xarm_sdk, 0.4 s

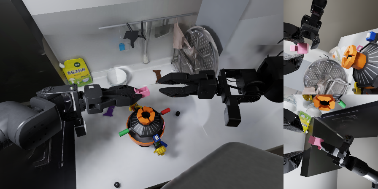R 431 -64 352, 37 91 -20, 3 20 98, 44. L 431 18 340, 2 -98 -20, 93 9 -35, 25. Camera 143 81 766, 54 -15 -83, -26 -97 0
right.set_servo_cartesian([430.6, -63.9, 352.4, 101.3, 2.8, 158.2])
right.set_gripper_position(405)
left.set_servo_cartesian([430.5, 18.0, 340.3, -120.2, 66.2, 153.1])
left.set_gripper_position(234)

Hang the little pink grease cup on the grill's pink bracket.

right.set_servo_cartesian([427.7, -65.4, 352.4, 102.4, -6.9, 159.1])
right.set_gripper_position(409)
left.set_servo_cartesian([423.2, 19.3, 340.4, -137.4, 72.3, 134.7])
left.set_gripper_position(0)
